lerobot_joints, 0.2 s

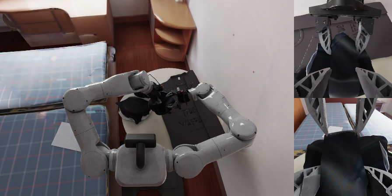R joints -147 22 130 -97 71 -8 60, 391 -158 223, 0 84 -53, 100 0 0, 60. L joints 148 68 -157 -96 -91 43 -30, 389 -104 273, 2 -50 -86, -100 -5 0, 43. Camera -84 -33 1200, 46 1 -89, 1 -100 -1
{"right_j1.pos": -147.4, "right_j2.pos": 22.2, "right_j3.pos": 130.0, "right_j4.pos": -97.2, "right_j5.pos": 71.4, "right_j6.pos": -7.7, "right_j7.pos": 59.8, "right_grip.pos": 76, "left_j1.pos": 148.4, "left_j2.pos": 68.0, "left_j3.pos": -157.0, "left_j4.pos": -95.7, "left_j5.pos": -90.6, "left_j6.pos": 43.0, "left_j7.pos": -30.0, "left_grip.pos": 54}

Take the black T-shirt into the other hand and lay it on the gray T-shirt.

{"right_j1.pos": -147.4, "right_j2.pos": 22.2, "right_j3.pos": 130.0, "right_j4.pos": -97.2, "right_j5.pos": 71.4, "right_j6.pos": -7.7, "right_j7.pos": 59.8, "right_grip.pos": 24, "left_j1.pos": 145.5, "left_j2.pos": 67.5, "left_j3.pos": -155.5, "left_j4.pos": -95.9, "left_j5.pos": -91.6, "left_j6.pos": 42.3, "left_j7.pos": -31.7, "left_grip.pos": 55}
